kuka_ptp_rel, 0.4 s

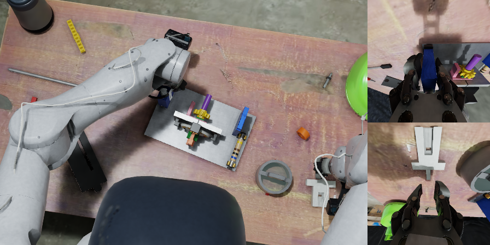R joints 25 -75 -105 -99 -111 10 -2, 303 -388 54, 0 0 -100, -8 100 0, 30. L joints 21 -82 -6 -53 12 29 -67, 469 67 75, 2 -1 -100, -24 -97 0, 29. Camera 181 -15 1303, 15 2 -99, 15 -99 0

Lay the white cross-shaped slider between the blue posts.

R: GRIP(28.6)
L: PTP_REL {A1 -0.01, A2 0.07, A3 0.02, A4 -0.12, A5 -0.01, A6 0.03, A7 0.24}
L: GRIP(44.1)
